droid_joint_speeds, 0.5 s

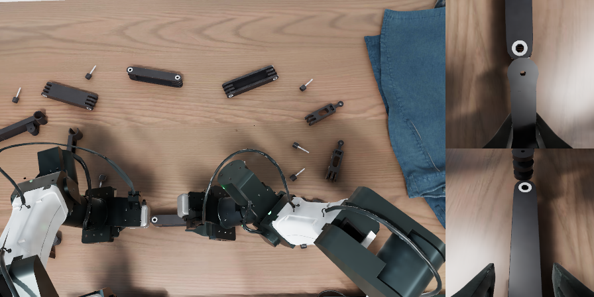R joints 49 106 37 24 -34 -30, 192 100 28, -2 81 -59, 100 2 0, 41. L joints 14 83 36 -49 23 107, 190 231 42, 3 -41 -91, -100 0 -3, 13. Camera 30 19 907, 34 1 -94, -2 -100 -2

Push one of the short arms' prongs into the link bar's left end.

[0.00, 0.00, 0.01, 0.00, 0.00, 0.00, 0.89, 0.00, -0.01, -0.01, 0.01, 0.00, 0.00, 1.00]
